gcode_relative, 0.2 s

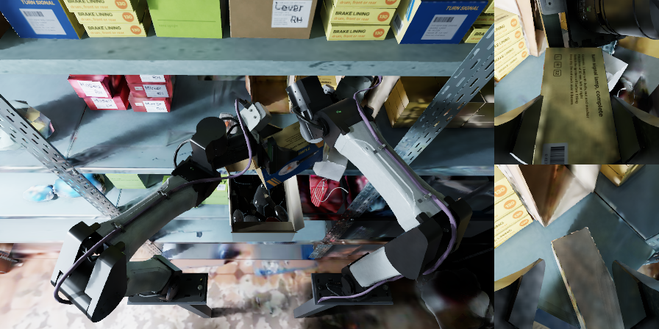R 352 -206 112, 65 -63 -42, -68 -73 6, 74. L 282 -56 125, 38 -93 2, -92 -37 9, 72. Camera -119 41 679, 52 -1 -85, 0 -100 1

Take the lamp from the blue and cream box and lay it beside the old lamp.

T1 G91 G1 X0.8 Y1.9 Z-0.3 A0.0 B0.1 C0.0 S75.5
T2 G91 G1 X-5.6 Y13.4 Z8.3 A6.0 B0.7 C0.6 S61.8
